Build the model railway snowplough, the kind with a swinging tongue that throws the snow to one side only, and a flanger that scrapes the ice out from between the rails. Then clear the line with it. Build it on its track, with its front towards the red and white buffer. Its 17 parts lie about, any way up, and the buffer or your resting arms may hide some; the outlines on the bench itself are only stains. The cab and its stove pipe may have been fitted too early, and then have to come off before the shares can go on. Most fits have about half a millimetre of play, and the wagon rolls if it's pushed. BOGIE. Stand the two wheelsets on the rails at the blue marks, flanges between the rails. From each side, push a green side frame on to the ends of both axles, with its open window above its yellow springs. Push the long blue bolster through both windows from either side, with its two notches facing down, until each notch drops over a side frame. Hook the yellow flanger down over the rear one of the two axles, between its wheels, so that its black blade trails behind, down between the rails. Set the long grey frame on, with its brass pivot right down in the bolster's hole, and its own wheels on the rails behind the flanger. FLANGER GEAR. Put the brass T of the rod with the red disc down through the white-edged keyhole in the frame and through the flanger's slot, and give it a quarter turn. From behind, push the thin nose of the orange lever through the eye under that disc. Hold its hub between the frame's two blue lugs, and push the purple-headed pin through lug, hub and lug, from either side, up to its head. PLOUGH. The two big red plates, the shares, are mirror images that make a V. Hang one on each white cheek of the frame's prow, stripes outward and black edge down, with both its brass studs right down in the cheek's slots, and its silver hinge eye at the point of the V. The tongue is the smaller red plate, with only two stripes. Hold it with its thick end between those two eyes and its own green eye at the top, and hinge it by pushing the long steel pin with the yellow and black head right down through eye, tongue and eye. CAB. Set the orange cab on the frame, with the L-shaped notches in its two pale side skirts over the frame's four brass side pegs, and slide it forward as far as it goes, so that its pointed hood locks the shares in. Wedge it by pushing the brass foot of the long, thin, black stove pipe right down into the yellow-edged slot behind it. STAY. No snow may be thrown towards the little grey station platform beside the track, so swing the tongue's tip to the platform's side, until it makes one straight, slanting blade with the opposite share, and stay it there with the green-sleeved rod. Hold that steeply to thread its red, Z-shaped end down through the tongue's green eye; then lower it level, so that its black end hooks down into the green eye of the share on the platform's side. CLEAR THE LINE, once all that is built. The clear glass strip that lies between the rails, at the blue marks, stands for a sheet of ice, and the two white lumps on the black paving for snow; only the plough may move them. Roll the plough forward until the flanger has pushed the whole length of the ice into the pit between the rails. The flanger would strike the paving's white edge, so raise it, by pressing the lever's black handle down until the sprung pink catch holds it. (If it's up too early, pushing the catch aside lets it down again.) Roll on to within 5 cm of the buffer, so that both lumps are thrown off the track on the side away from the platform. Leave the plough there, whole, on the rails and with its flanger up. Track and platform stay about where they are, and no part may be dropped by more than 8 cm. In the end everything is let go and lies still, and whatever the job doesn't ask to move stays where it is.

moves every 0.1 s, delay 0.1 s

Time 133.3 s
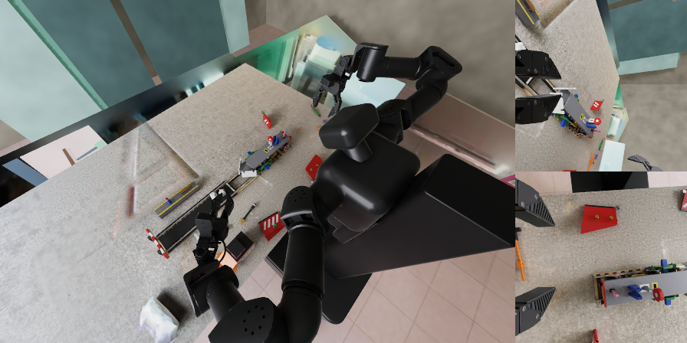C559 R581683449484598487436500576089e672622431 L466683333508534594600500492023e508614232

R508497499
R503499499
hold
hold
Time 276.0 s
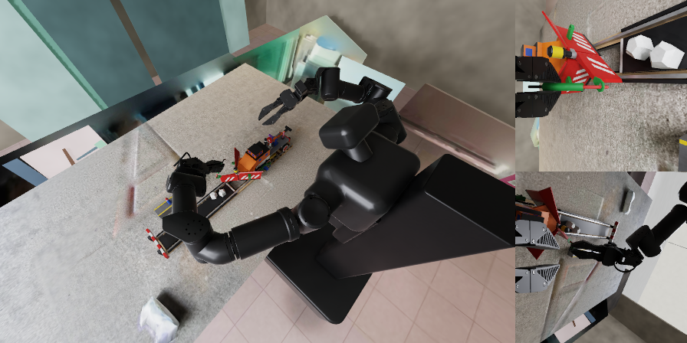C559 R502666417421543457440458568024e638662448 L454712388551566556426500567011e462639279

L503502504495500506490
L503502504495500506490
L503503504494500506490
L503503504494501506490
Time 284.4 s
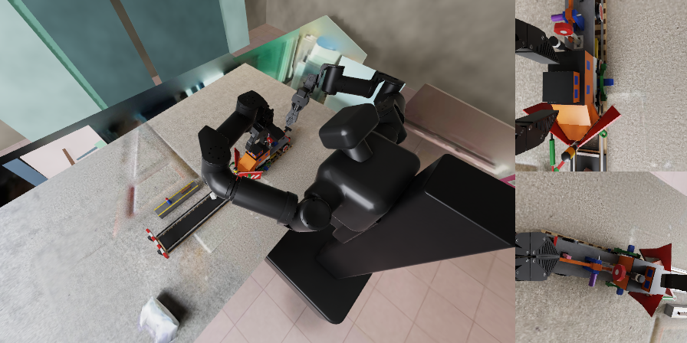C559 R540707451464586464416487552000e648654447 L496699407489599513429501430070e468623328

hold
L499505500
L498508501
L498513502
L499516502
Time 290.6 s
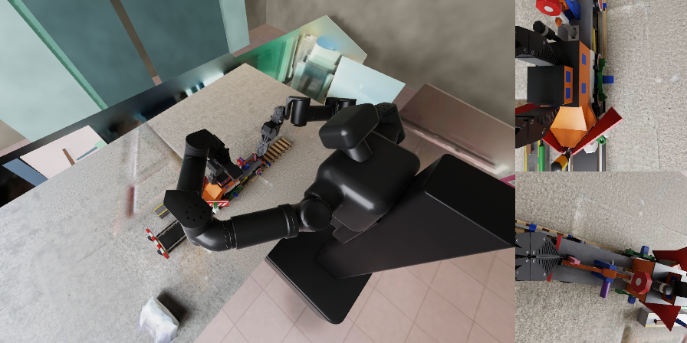C559 R500722411464586464416486552000e607678442 L454709367488599513429501429060e461630287

hold
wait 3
R500493500
R500487500
R499476501
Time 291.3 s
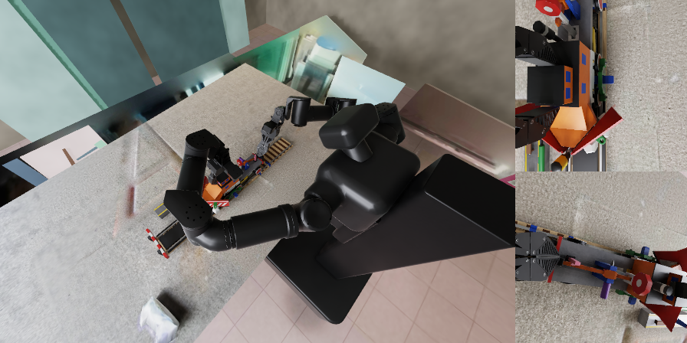C559 R501721411465587465416487552000e607677443 L454709367488599513429501429060e461630287

R499470501
R498472501
R498478500
R498488499
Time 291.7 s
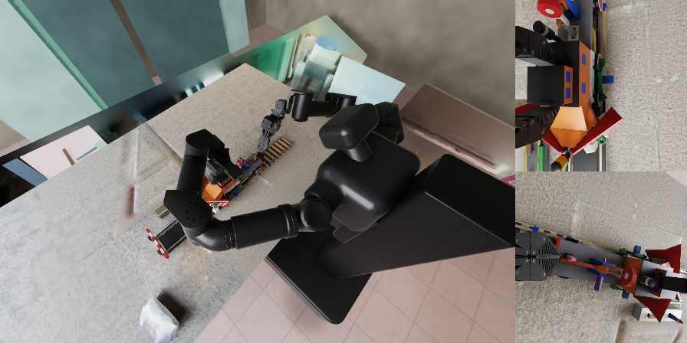C559 R501712412465587465416487552000e606674444 L454709367488599513429501429060e461630287

R498494499
R499497498
R499498498
R500498498
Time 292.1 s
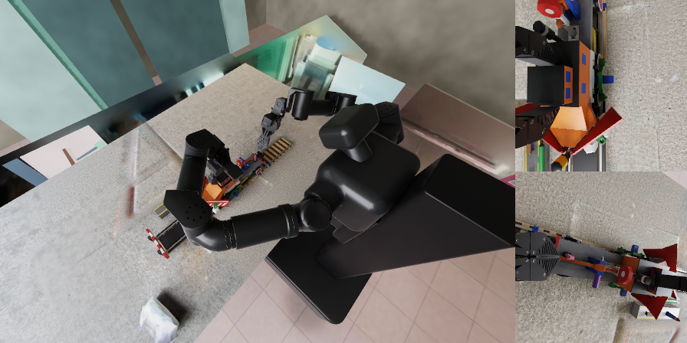C559 R500710411464587465416486552000e605673445 L454709367488599513429501429060e461630287

hold
hold
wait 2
L496500496
L492500492
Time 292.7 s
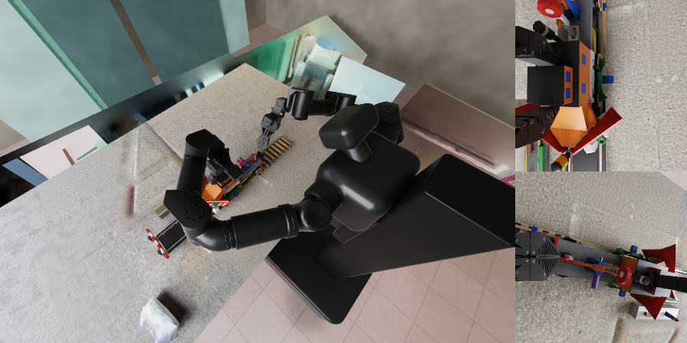C559 R500710411464586465416486552000e605673445 L454709367488599513429501429060e461630287

L485501485
L483501483
L481500481
L482500482
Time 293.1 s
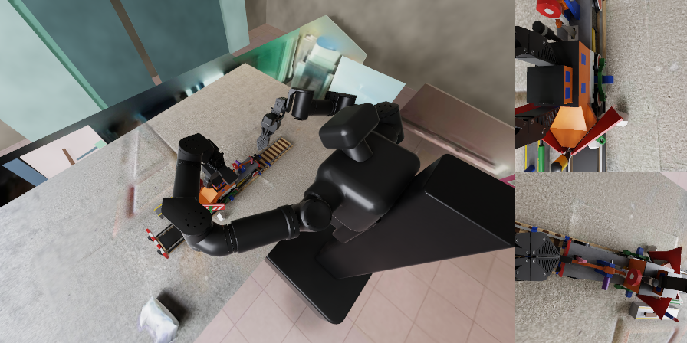C559 R500710411464586465416486552000e605673445 L449709362489599513429501430060e461631283

L482500482
L482500482
L482500482
L482500483
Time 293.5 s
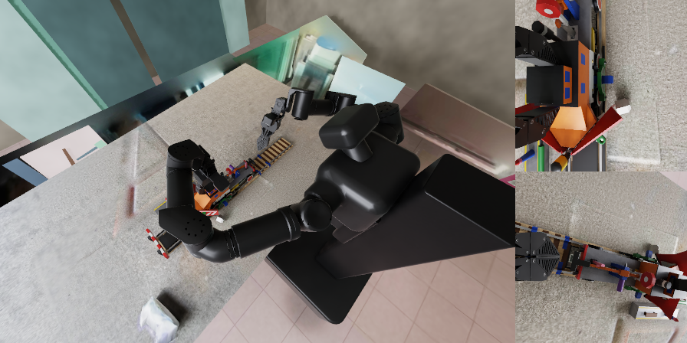C559 R500710411464586465416486552000e605673445 L442709354489599513429501430060e462632279

L482500483
L481499483
L481499482
L482499482
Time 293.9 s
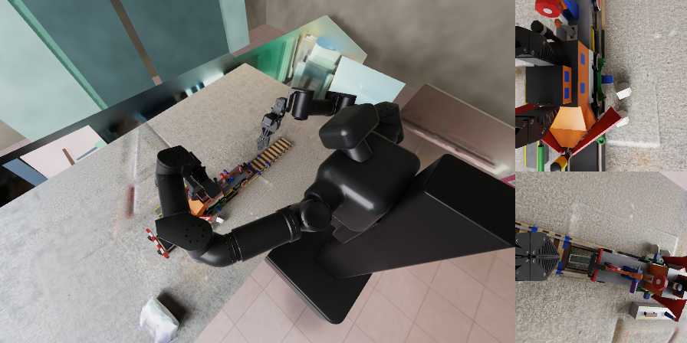C559 R500710411464586465416486552000e605673445 L435710347489599512429501430060e463633277

L482499483
L482499483
L485499486
L487500488
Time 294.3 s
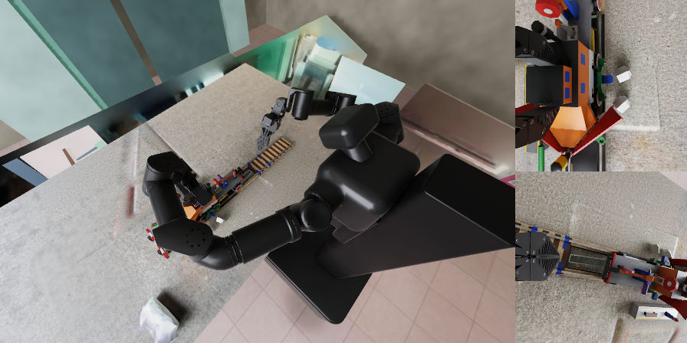C559 R500710411464586465416486552000e605673445 L428709340489599512429501430060e463633275

L494500494
L499500498
hold
hold
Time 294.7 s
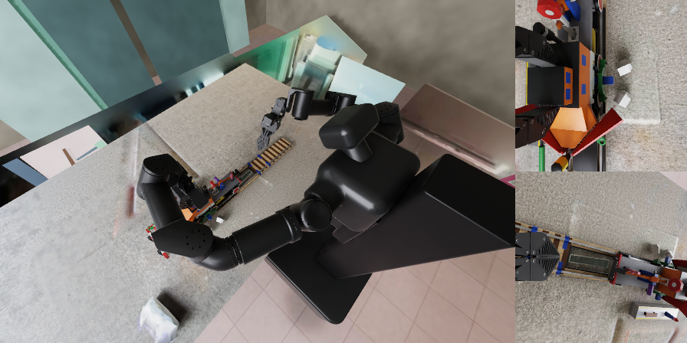C559 R500710411464586465416486552000e605673445 L425709338488599513429501429059e463633274

L500500500499500500512
L500500500499500500512
L501496499500500500509
L501492498
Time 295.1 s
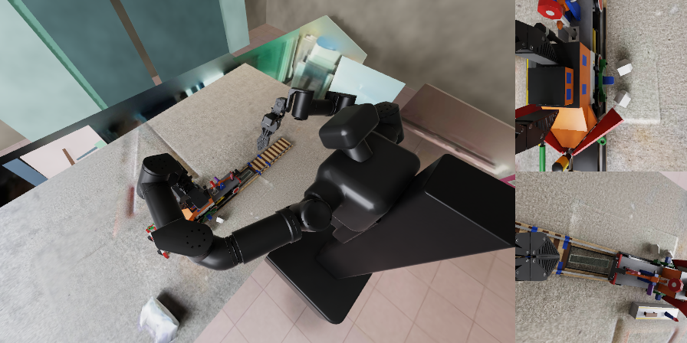C559 R500710411464586465416486552000e605673445 L425709338488599512429500429069e463633275

L501481498
L502472497
L502468497
L501469497
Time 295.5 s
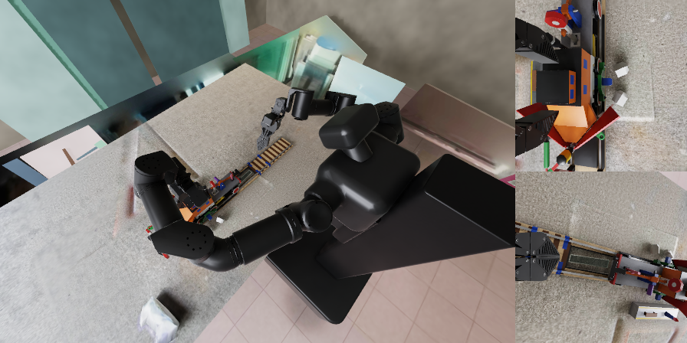C559 R500710411464586465416486552000e605673445 L427701337489599512429501429071e464631274

L500477497
L500484499
L500492499
L499497500
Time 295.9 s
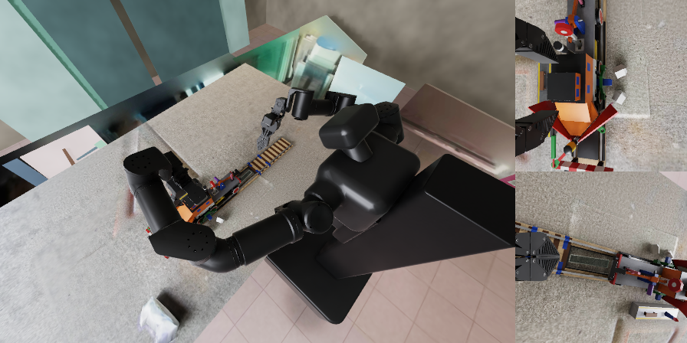C559 R500710411464586465416486552000e605673445 L428693336489599512429501429071e465628273

hold
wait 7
R501496502500500500540
R503491504500500500540
R504489506500500500540
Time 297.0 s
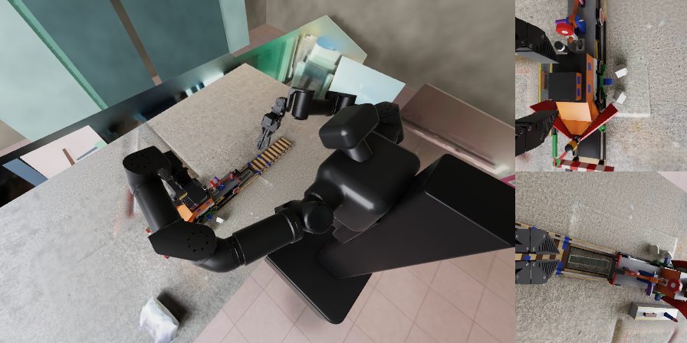C559 R501709411465586464415487552017e605673445 L427692336488599512429500429071e465628273

R504489506500500500533
R502494504500501500522
R501498503500501500512
R501500501500500500505
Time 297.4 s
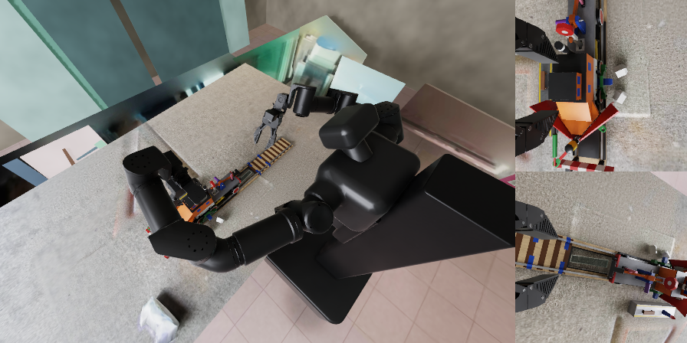C559 R502705413465586464416487552056e605671446 L427692336488599512429500429071e465628273

hold
hold
hold
hold
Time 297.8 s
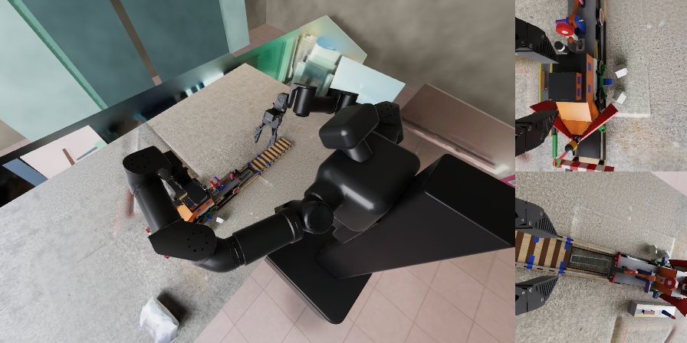C559 R502705413464586464416487552059e605671446 L427692336488599512429500429071e465628273

hold
hold
hold
hold
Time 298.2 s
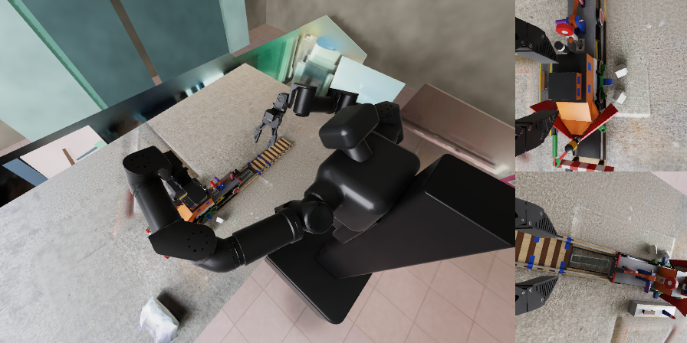C559 R502705413464586464416487552059e606671446 L427692336488599512429500429071e465628273

hold
hold
hold
hold
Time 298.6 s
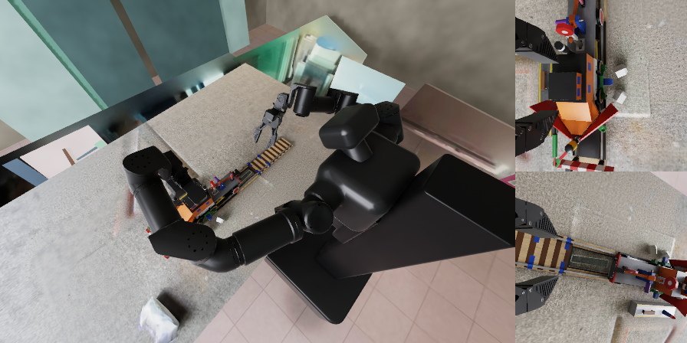C559 R502705413464586464416487552059e606671446 L427692336488599512429500429071e465628273

hold
hold
hold
hold
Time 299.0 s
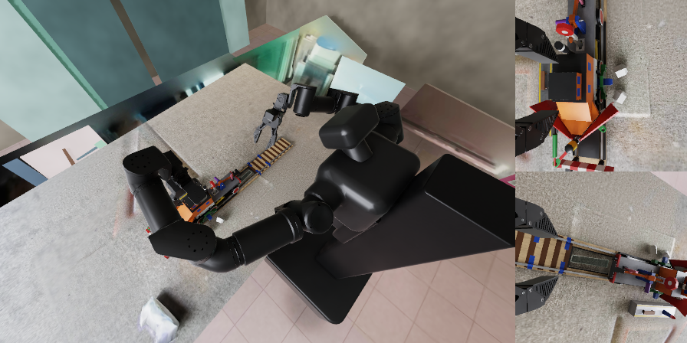C559 R502705413464586464416487552059e606671446 L427692336488599512429500429071e465628273

done
